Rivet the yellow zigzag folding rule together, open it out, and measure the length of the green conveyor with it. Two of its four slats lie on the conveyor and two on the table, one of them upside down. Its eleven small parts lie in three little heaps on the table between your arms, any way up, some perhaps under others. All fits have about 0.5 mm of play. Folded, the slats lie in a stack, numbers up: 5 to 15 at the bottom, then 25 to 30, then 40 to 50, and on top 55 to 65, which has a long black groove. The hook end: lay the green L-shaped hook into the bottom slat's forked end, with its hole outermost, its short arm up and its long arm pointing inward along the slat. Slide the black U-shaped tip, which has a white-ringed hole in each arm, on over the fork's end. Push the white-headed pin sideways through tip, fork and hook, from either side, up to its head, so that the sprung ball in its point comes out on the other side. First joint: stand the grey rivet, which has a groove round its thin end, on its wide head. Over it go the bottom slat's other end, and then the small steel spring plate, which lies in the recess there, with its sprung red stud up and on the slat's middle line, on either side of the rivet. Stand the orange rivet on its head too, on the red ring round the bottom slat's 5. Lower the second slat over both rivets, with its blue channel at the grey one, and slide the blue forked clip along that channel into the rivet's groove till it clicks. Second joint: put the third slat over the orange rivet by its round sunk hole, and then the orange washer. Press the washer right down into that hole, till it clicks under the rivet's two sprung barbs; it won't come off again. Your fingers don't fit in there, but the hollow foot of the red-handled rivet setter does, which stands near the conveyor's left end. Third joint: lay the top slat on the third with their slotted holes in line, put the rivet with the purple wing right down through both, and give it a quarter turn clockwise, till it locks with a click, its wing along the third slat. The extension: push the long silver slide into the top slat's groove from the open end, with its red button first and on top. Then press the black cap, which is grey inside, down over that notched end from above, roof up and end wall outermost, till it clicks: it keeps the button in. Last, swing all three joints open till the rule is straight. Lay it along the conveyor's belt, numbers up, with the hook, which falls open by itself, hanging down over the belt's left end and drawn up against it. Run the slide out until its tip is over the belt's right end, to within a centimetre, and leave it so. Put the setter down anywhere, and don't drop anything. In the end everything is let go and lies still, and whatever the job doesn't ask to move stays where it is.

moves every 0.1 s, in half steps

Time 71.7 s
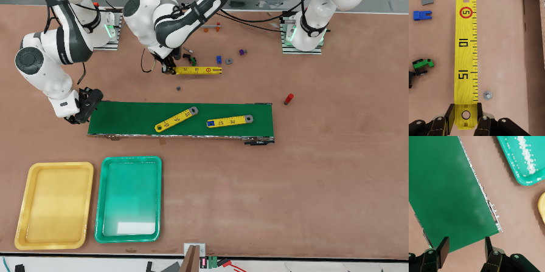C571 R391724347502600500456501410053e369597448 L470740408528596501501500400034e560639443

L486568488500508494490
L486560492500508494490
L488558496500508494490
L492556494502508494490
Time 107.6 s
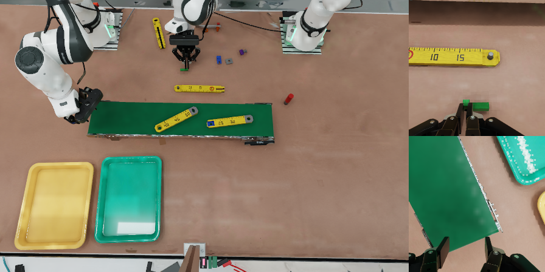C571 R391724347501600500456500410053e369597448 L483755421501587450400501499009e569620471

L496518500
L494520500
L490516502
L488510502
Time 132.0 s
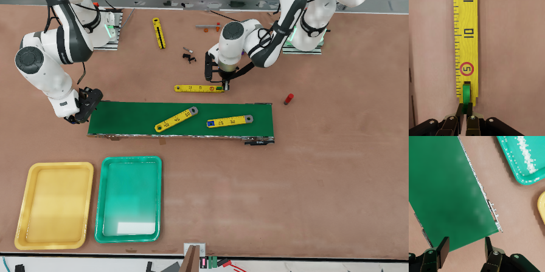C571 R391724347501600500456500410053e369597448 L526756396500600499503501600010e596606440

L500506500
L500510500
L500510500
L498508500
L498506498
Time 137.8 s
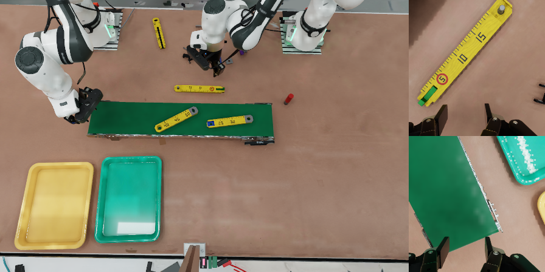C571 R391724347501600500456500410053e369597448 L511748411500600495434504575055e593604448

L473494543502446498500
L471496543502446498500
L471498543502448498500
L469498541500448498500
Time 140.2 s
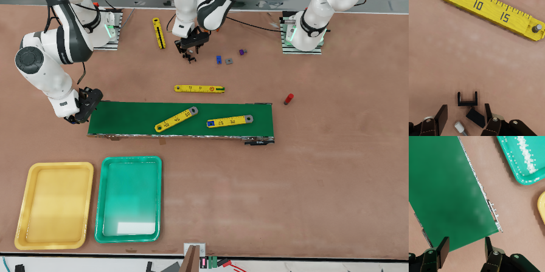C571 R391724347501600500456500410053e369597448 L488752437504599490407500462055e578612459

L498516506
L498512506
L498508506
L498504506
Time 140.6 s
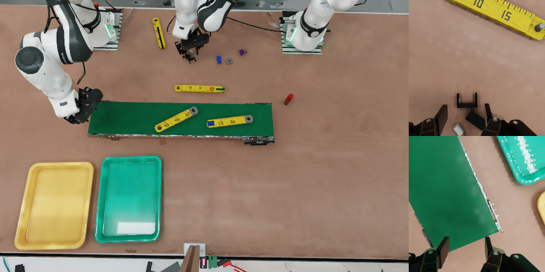C571 R391724347501600500456500410053e369597448 L488754437504599490408499462055e577613459

L498500508
L498500508
L498500506
hold
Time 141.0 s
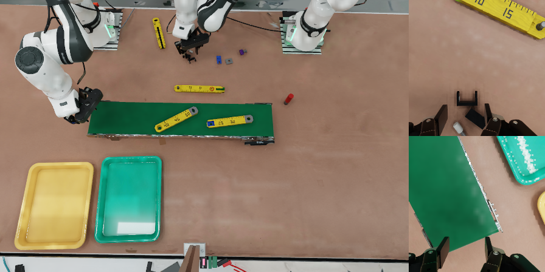C571 R391724347501600500456500410053e369597448 L488754438503600491408499460055e576613459

hold
hold
hold
L502510498
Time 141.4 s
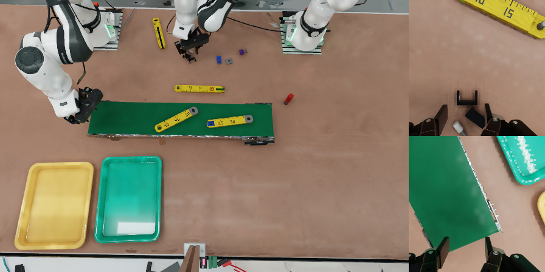C571 R391724347501600500456500410053e369597448 L488754438503600491408500460055e576614459

L502520498
L500520498
L500522498
L498522498
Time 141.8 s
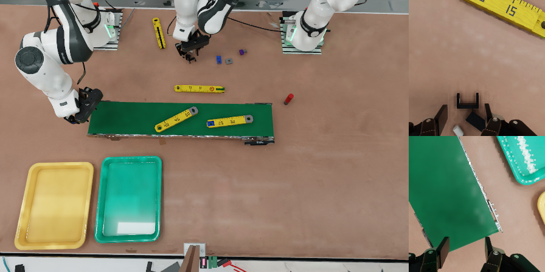C571 R391724347501600500456500410053e369597448 L488757438504600491408500460055e575615459

L498520498
L498514498
L498514498502500500500
L498516498
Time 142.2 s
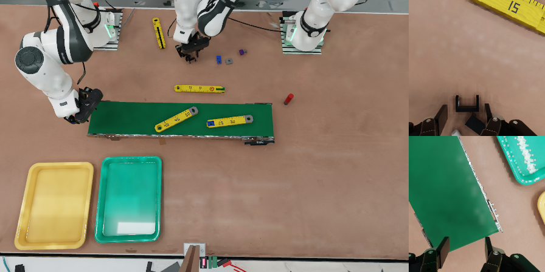C571 R391724347501600500456500410053e369597448 L489760438504600492408501460055e574616459

L498514498
L498512498
L498508498
L498504498
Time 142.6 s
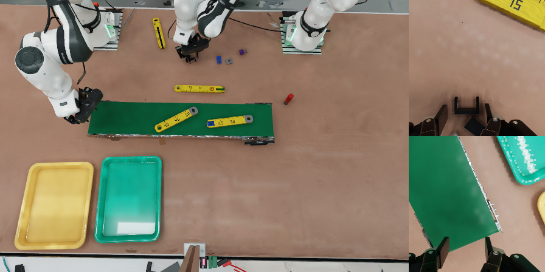C571 R391724347501600500456500410053e369597448 L489762438504600492408501460055e573617459

hold
hold
hold
hold
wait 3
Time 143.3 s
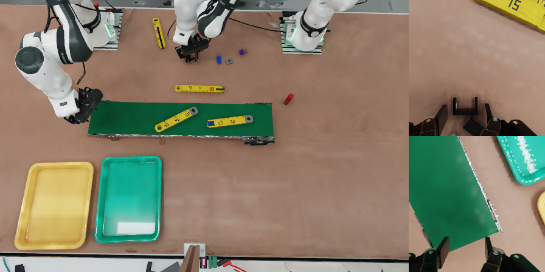C571 R391724347501600500456500410053e369597448 L488762437504600492408500460055e572617458

hold
hold
hold
hold
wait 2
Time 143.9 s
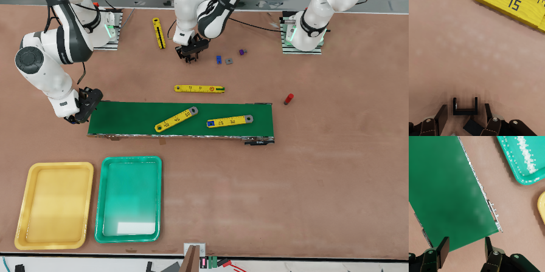C571 R391724347501600500456500410053e369597448 L488762437504600492408501461055e572617458

hold
hold
hold
L502500500500500500460
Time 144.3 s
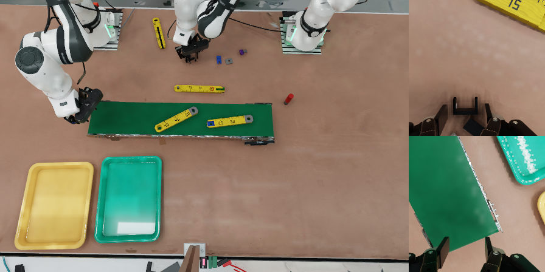C571 R391724347501600500456500410053e369597448 L488762437504600492408501461054e573617458

L502500500500500500460
L502500500500500500460
L502500500500500500462
L502500500500500500466
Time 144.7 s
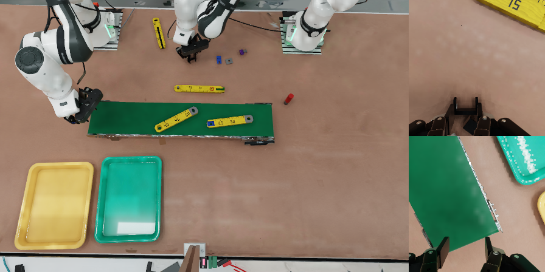C571 R391724347501600500456500410053e369597448 L488762437504600492408501460034e573617458

L502500500500500500466
L502500500500500500466
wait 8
R526504514498496494500 L502490500
R554506527498494490500 L502478500
R575508541498490486500 L502466500
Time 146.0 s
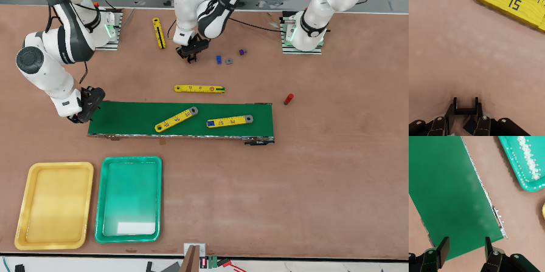C571 R394724348505600501457503410053e370597448 L488762437504600492408501460034e573617458

R559510537496490490500 L502464500
R553510541494490492500 L512452492500510500490
R547510543492490494500 L524442488500518498490
R553508547490490494500 L534434481502526498490
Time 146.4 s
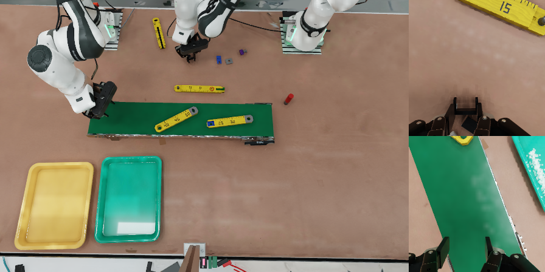C571 R410726354518598504463510408053e372597449 L488759436502600492406499466034e574615458

R535506539488492498500 L538438485502520496490
R535506539488492498500 L542448485502522496490
R535506541486492498500 L546458485500526496490
R543508543486492494500 L548468485500530496490
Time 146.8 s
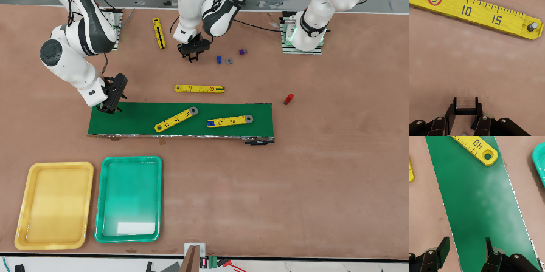C571 R422727360525597504468512406053e376596452 L491754433502600493403500477034e579612456

R529508535486494498500 L542474487500524496490
R529508535486494498500 L540476485500526498490
R533508535486494496500 L538476483500528500490
R541508539486492494500 L540476479500532500490
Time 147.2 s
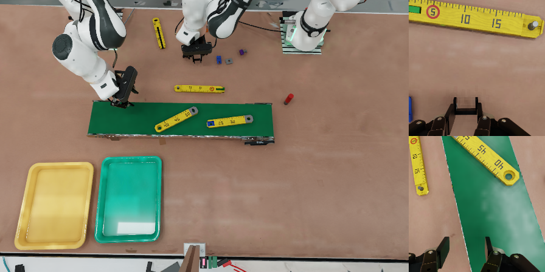C571 R433728366532595503473512404053e379596455 L496754430502600494400502491034e581610455

R527508532488494498500 L534476483500526500490
R529508533486494496500 L536476483498526500490
R533510533486494494500 L536476483498528500490
R543510537486492492500 L538478481498532500490
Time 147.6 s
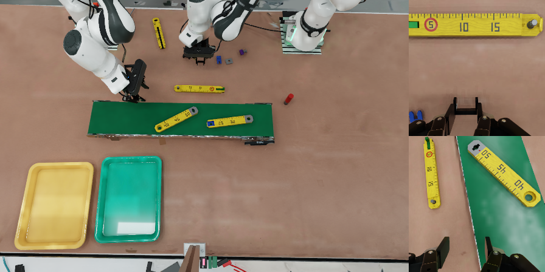C571 R443729372539592503478512403053e380596456 L500753427502600495400502505034e584609453

R529510529486494496500 L534478483498526500490
R533512531486494494500 L534478481498526500490
R541514531486494492500 L536476479498528502490
R551516537486492490500 L538476477498532502490
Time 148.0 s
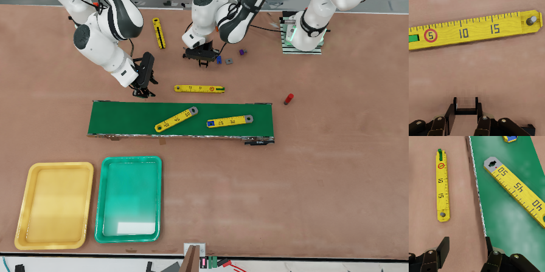C571 R453729378545589502483510402053e381596457 L503753424501600495402502519034e586607452

R539518529488494492500 L534476481498526502490
R545520531490494490500 L536476481498526500490
R549522531490494488500 L536476483498528500490
R559522535490494486500 L538478481498530500490
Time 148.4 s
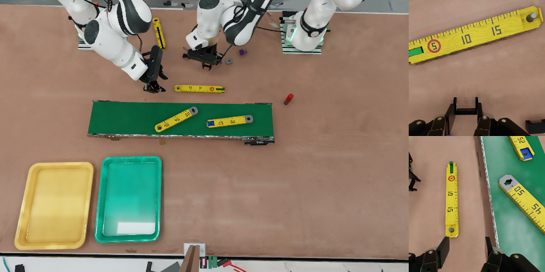C571 R463729383551586501488508401053e381596455 L507753421500600496405501532034e588606451

R545522529492494490500 L532478485498524502490
R551522529490494488500 L534478483498526502490
R556520527490494486500 L534478483498528502490
R569518531490494484500 L538476481498532500490
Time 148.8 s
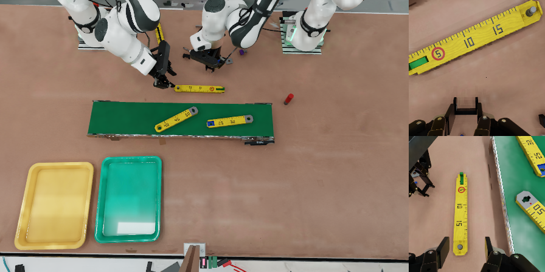C571 R472732390556583500493505400053e380598448 L511753418499600496411501545034e591605450

R556516523492496488500 L532476485498524500490
R550534519492496488500 L534476483498526500490
R546552513492496488500 L536476481498530502490
R546566515494496488500 L538478479498534502490
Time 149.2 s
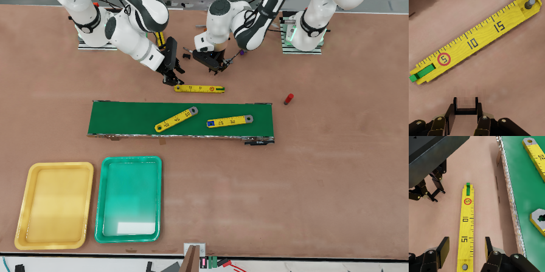C571 R481735394561579497496500400053e378605433 L515753415499600496418501558034e593604449

R548582513498498490500 L542478477500536502490
R550594511504500488500e434734257 L544478477500538502490
R548590505504500486500e455712315 L540476479500534502490
R546576501506502488500 L546476477498538502490
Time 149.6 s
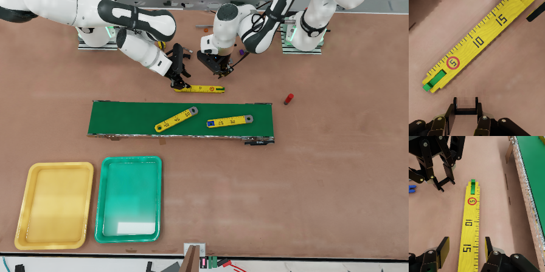C571 R487748397564577500499500400053e372629404 L520753410498600497431500572034e596603447

R540558497502504494500 L550476475498542502490
R534528489496504498500 L554476473498548504490
R528506485490502500500 L557476469500550504490
R516492488490502500500e526482512 L557476469498552504490
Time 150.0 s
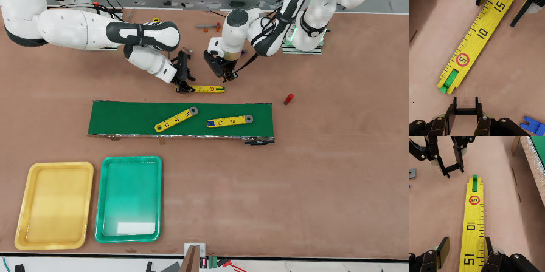C571 R492757398566575502498504400053e373643396 L527753405496600498451499587034e599602446

R506486488490502502500e518470516 L557476469498552504490
R496486490492502502500 L555478469498552504490
R490484490490500504500 L555478471498552504490
R490480486490502502500e506456522 L553484471496552504490
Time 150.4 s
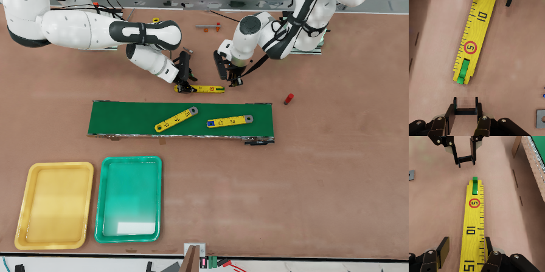C571 R494757397566575501498504400053e375643396 L535753399494600500477499597034e603601445

R490480486490502502500 L553488471496550504490
R486484494492502504500 L538506477496542502490
R482488502494498506500 L522518486496532502490
R484490502494498504500 L506524492498522502490
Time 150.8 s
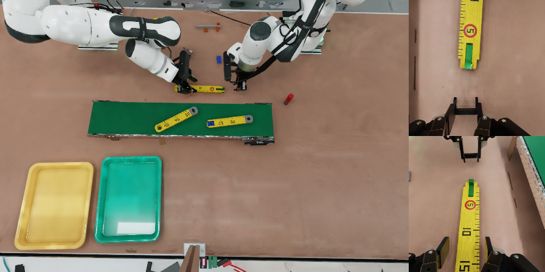C571 R493755396566575499497501400053e375640398 L542755395492600499498501600034e604601443

R490494500 L496524498500516502490
R496498500e502482510 L486524498500508500490
Re502492504 L478520498
R502506500 L472516497
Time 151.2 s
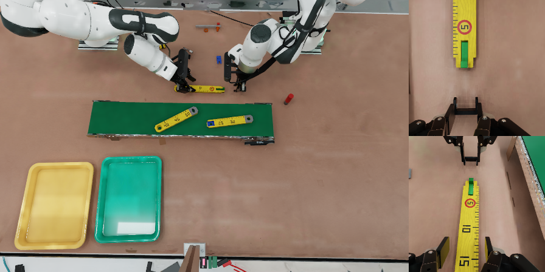C571 R492755396565576497497499400053e376636400 L542758396492600499502501600034e603602441

R502504500 L468512497
R506500500 L466512495
R506498500 L466512495
R506498500 L464512495
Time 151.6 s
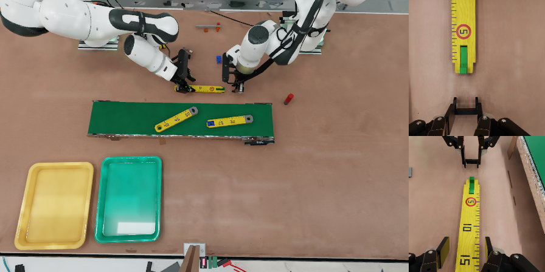C571 R491755396565576498498499400053e376636400 L540759396491600500503500600034e601603440

R506498498 L470510497
R504500498 L474508496
R504500498 L478506494
R504500498e502496502 L482504494
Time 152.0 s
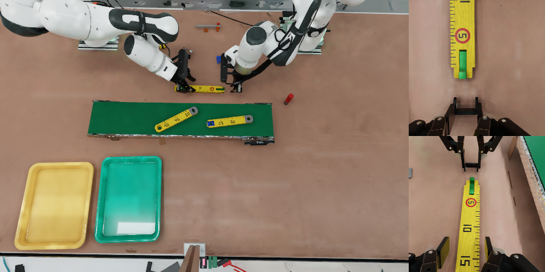C571 R492755396565576498498499400053e376636400 L538760396491600500504500600034e600604439

Re502496502 L482502494
L486502494
L492504496
L500504496
